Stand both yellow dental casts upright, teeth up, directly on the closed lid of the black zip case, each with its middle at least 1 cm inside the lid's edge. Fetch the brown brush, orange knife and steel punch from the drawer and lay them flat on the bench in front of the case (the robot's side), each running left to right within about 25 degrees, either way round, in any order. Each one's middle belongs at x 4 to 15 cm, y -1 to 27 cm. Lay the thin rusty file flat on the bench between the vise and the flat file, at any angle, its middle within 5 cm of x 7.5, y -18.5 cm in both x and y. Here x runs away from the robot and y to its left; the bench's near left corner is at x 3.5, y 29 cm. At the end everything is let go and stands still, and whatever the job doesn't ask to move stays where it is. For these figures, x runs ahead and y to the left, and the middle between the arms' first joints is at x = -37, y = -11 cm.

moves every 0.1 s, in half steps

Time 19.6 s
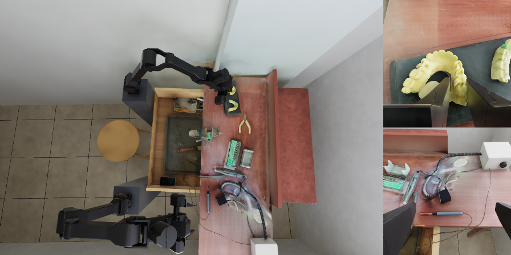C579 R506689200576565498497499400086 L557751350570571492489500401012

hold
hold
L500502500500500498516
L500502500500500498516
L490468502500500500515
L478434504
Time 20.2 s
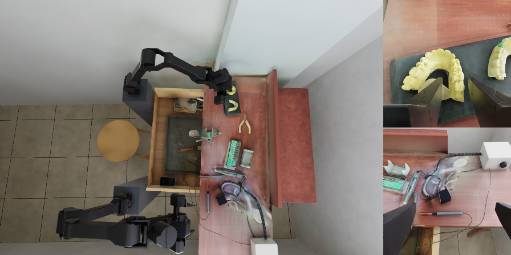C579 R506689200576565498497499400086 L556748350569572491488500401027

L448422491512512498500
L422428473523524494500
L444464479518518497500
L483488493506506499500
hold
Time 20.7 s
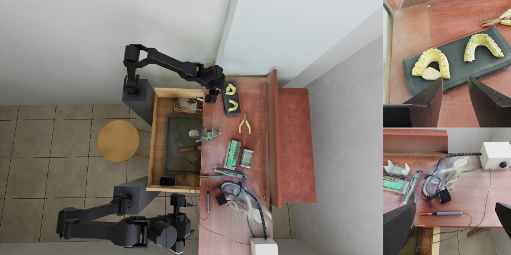C579 R506689200576565498497499400086 L545737347570571491477510403026

hold
hold
hold
L496502490502504500500
L484510464511514502500
L462522431523528506500
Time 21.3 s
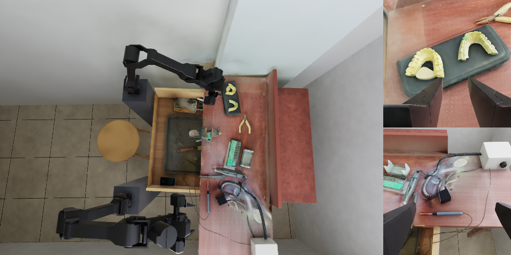C579 R506689200576565498497499400086 L543738343568572490472514405026

L441530403536544506500
L422538388546556506500
L403544381554566507500
L384544380558572504500
L372544392561578502500
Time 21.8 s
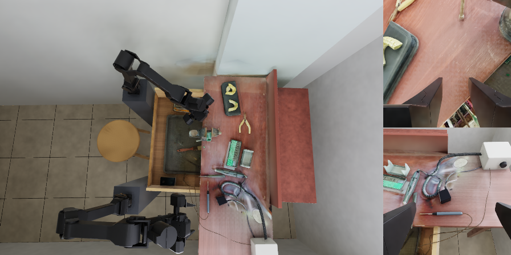C579 R506689200576565498497499400086 L520747314559580488428545447026

L369540409563580499500
L370536427560578498500
L377532446556574495500
L390526464550568494500
L411520477544558495500
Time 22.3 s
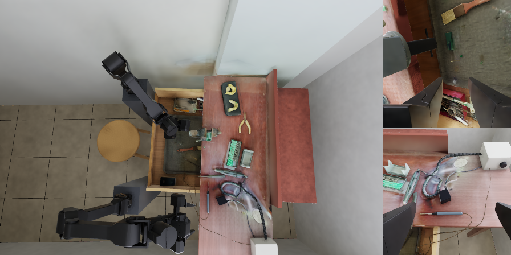C579 R506689200576565498497499400086 L490755299555583491420555525026

L435514487534544494500
L461508495520526497500
L486502500508510499500
hold
hold
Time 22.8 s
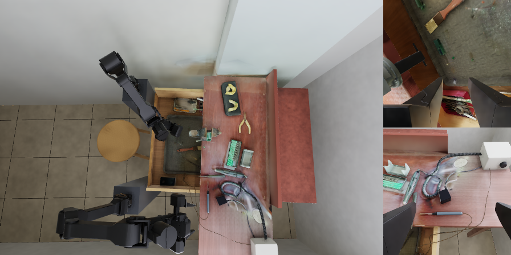C579 R506689200576565498497499400086 L483756298555583492427552544026

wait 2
L501502496
L508508486506508501500
L518516473515518504500
L525522459521528505500
L530534452528536507500
L536546447530540509500
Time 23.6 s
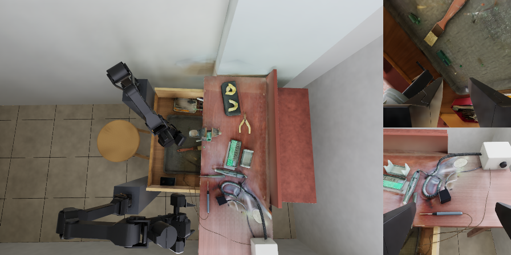C579 R506689200576565498497499400086 L489762289550586495437541566026

L539558443532544511500
L537568443532548511500
L535574445530550511500
L530580452530548511500
L527580459526544512500
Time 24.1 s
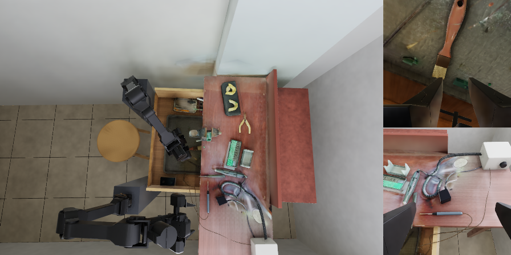C579 R506689200576565498497499400086 L497780276541591500467514593026

L521578468524540512500
L514568475518536509500
L511552484514526508500
L507530491509516505500
L503512495502506502500
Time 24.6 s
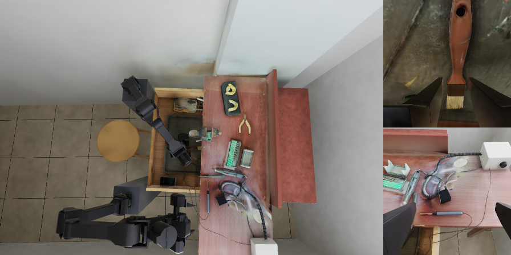C579 R506689200576565498497499400086 L500793272535594503489501599026

L500506502
hold
hold
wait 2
L496504503
L498506502500498500500
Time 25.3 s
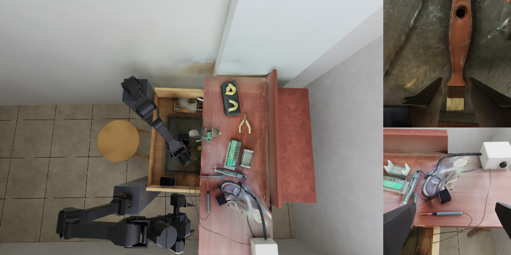C579 R506689200576565498497499400086 L500794272535594503489501599026

L499508504
L497508505
L501508504
L501510504
L504508499
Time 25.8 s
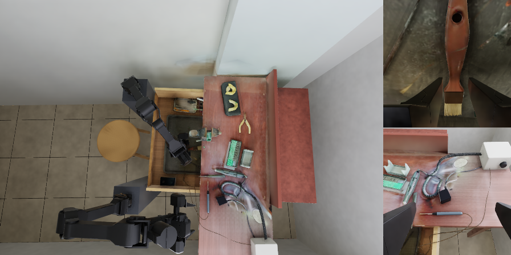C579 R506689200576565498497499400086 L500796273534594503488501599026

L504508499
L504508499
L504508501
L504508499
L504508499
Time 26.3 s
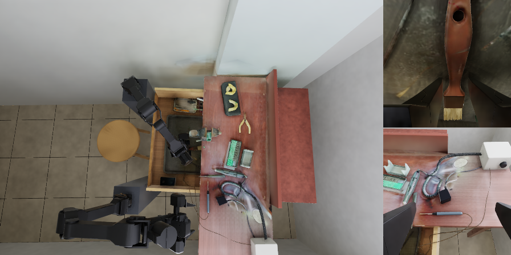C579 R506689200576565498497499400086 L500798273534594503488501599026

L502508500
L504510499
L500500500
L500500500
hold
hold
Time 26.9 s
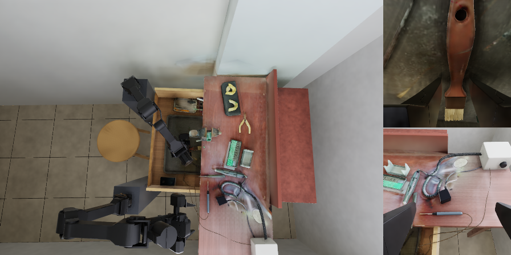C579 R506689200576565498497499400086 L501798272535594503488501599028

L500502500500500500473
L500502500500500500473
L500504500500500500485
L500500500500500500487
L500500500500500500487
L498502502500500500487
hold
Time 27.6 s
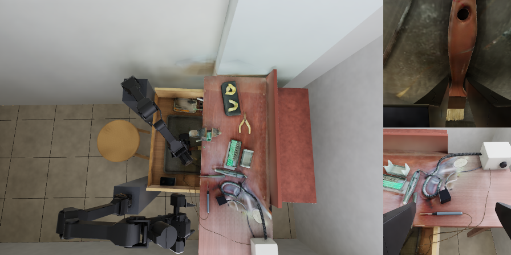C579 R506689200576565498497499400086 L501798272535594503488501599014

hold
hold
hold
L496468501
L492434499
L466414512495484505490
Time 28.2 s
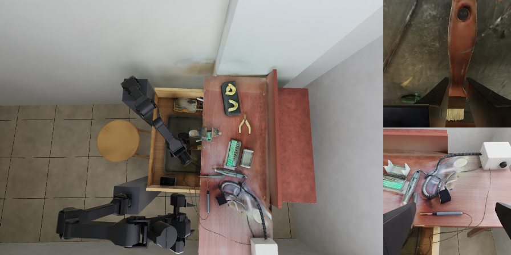C579 R506689200576565498497499400086 L499790273534594504487501599014

L440410527489470508490
L434416542488462510490
L443418544488462510490
L458418550486462511490
L463420557486462511490
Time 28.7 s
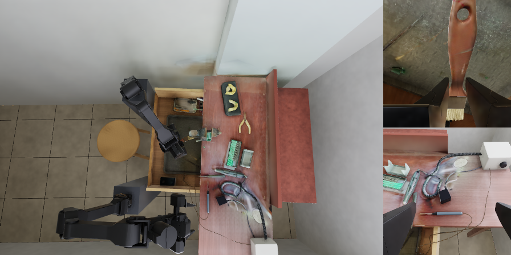C579 R506689200576565498497499400086 L486769283525597503456509589014

L475422565488462510490
L481424568488462510490
L494426574488462510490
L502430581488462510490
L513430587488462510490
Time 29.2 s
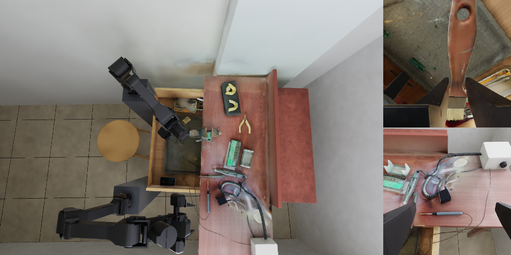C579 R506689200576565498497499400086 L484750302516599499429512569014

L520432592488462510490
L514460556491476506490
L505486517496492501490
L497500496
hold
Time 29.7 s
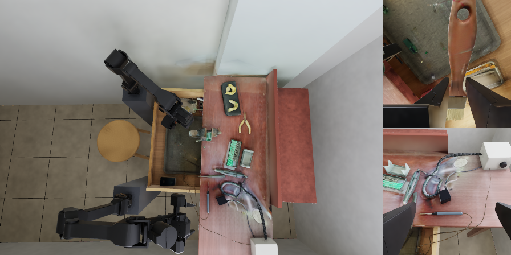C579 R506689200576565498497499400086 L486744311513599496420513558014

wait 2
L507500503502498500490
L530500511506490501490
L561500524510478500490
L588504540516468499490
L603510555520462499490
